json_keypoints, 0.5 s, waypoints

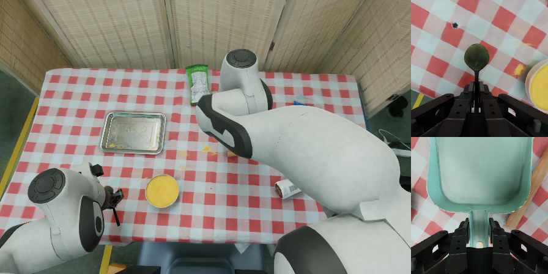R 602 -95 119, 0 0 -100, -80 -60 0, 26. L 302 273 104, 0 0 -100, 45 -90 0, 6. Camera 231 -25 878, 37 1 -93, 4 -100 1
{"right": {"points": [602.4, -95.1, 238.5, 620.6, -81.2, 118.5, 584.0, -108.7, 118.5]}, "left": {"points": [302.3, 272.8, 223.9, 307.9, 261.0, 104.0, 296.4, 284.1, 103.9]}}

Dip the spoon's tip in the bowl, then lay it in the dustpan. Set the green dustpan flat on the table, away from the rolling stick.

{"right": {"points": [552.4, -86.6, 238.4, 560.9, -80.2, 118.5, 544.2, -91.9, 118.4]}, "left": {"points": [309.5, 233.9, 225.7, 312.6, 224.4, 105.7, 306.3, 243.6, 105.7]}}
